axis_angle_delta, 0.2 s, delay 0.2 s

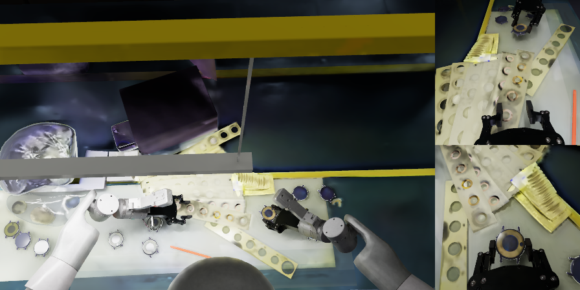R 320 -168 51, 40 56 -73, 80 -60 -2, 47. L 345 103 76, 8 -83 -55, -100 -9 1, 39. Camera 79 12 1181, 40 -2 -92, -5 -100 0

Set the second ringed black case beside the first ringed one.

right position: 1.2 3.9 1.0; rotation: 0.01 -0.05 1.00 12.6; gripper: 4.1
left position: 0.1 -5.0 0.5; rotation: -0.06 -0.09 -0.99 6.8; gripper: 3.9
